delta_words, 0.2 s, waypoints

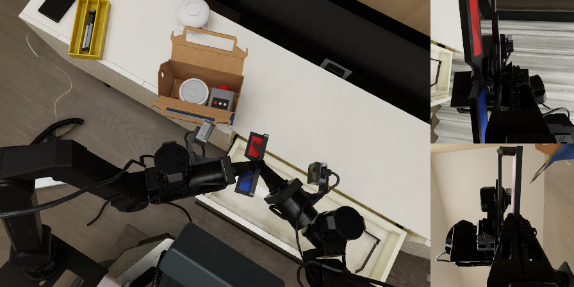R 87 635 70, -65 -3 76, -13 99 -7, 5. L 87 606 66, 96 14 23, 14 -99 2, 0. Camera 869, 0 98 18, 100 0 0

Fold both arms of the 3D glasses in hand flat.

R up 3 away 1 tipaway 1 close 5 L left 19 up 5 near 7 tipleft 2
